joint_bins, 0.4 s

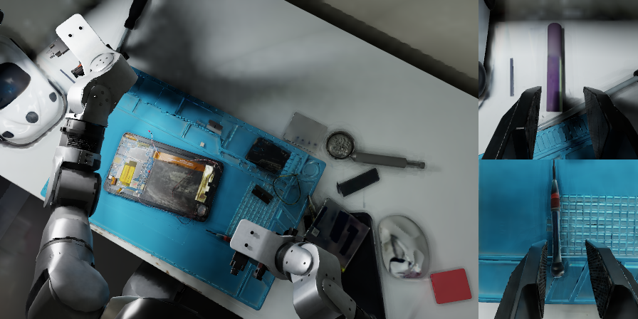R joints -43 -43 52 -37 15 66 45, 175 -15 47, -4 51 -86, 100 7 -1, 28. L joints -42 40 10 35 -71 32 68, 330 403 64, 23 63 -74, 94 -34 -1, 32. Camera 153 0 861, 17 9 -98, 49 -87 0

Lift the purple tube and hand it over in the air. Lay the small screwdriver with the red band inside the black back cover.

129 137 137 133 123 127 122 85 125 126 123 151 137 117 108 97
